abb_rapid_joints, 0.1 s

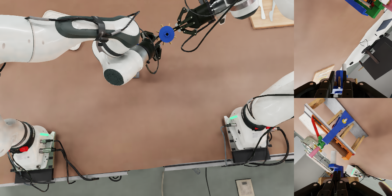R joints 33 -12 -14 -145 73 121 12, 377 -191 294, -10 86 -50, -71 -42 -57, 4. L joints -60 13 -6 -118 106 151 99, 340 -116 283, 71 -50 -49, 70 42 59, 19. Camera -210 -24 1088, 33 -2 -94, -9 -100 -1
T_ROB_R: MoveAbsJ [33.2,-11.6,-14.0,-145.3,72.8,120.8,12.0], vmax, fine, tool0;
T_ROB_R: g_MoveTo 4.3;
T_ROB_L: MoveAbsJ [-60.2,13.5,-6.0,-117.7,106.1,151.2,99.2], vmax, fine, tool0;
T_ROB_L: g_MoveTo 19.3;

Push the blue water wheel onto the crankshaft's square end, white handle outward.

T_ROB_R: MoveAbsJ [33.2,-11.6,-14.0,-145.3,72.8,120.8,11.9], vmax, fine, tool0;
T_ROB_R: g_MoveTo 0.3;
T_ROB_L: MoveAbsJ [-59.5,14.2,-5.7,-116.8,106.4,152.8,99.3], vmax, fine, tool0;
